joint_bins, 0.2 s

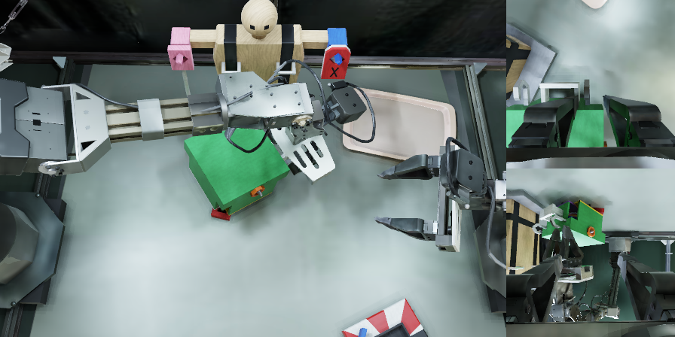R joints -13 -40 71 -5 -4 2, 59 -173 161, 17 86 -47, -98 17 -4, 64. L joints 15 35 -24 6 72 -19, 155 -38 98, 13 -8 -99, -85 -53 -7, 30. Camera -176 27 808, 40 0 -92, 2 -100 0

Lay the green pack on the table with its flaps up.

128 128 128 128 128 128 255 128 129 127 128 128 128 118
